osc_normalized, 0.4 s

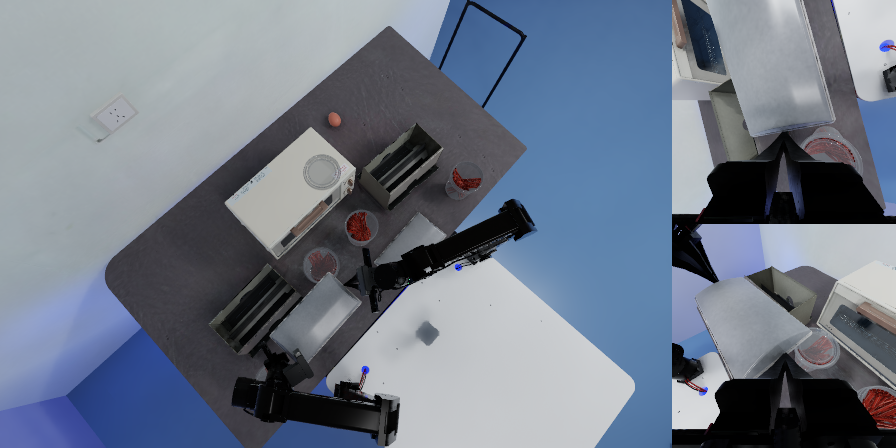R 219 89 217, 50 62 -61, 78 -62 1, 0. L 214 345 211, 32 -33 -89, -87 26 -41, 0. Camera 154 203 1314, 18 -19 -96, -72 -69 0

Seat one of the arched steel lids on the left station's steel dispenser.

[0.286, 0.210, 0.044, -0.011, 0.009, -0.023, 1.00, 0.299, 0.220, 0.036, -0.006, 0.009, -0.003, 1.00]
